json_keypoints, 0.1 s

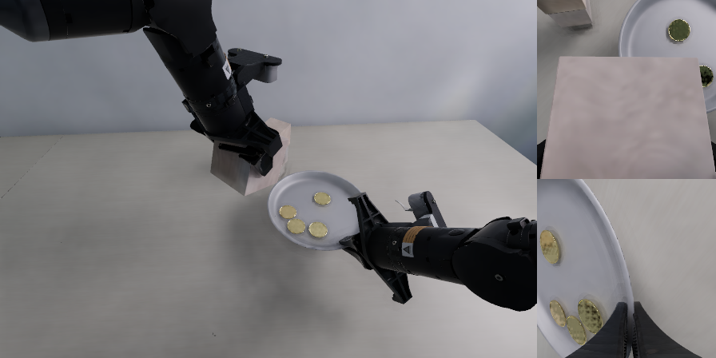R 245 -151 67, 55 34 -76, -66 -38 -65, 3. L 314 22 211, 25 -21 -95, -67 -74 -1, 79. Camera 16 -16 443, 72 1 -69, -1 -100 -2
{"right": {"points": [178.4, -191.7, 158.1, 252.3, -146.7, 74.1, 237.4, -155.3, 59.5]}, "left": {"points": [284.8, 47.6, 324.9, 281.2, -14.8, 211.1, 347.6, 58.8, 211.7]}}

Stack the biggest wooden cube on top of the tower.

{"right": {"points": [178.3, -191.6, 157.9, 251.3, -147.1, 73.1, 238.1, -154.7, 60.2]}, "left": {"points": [314.2, 52.8, 324.7, 333.9, 2.7, 213.7, 370.2, 47.7, 214.9]}}
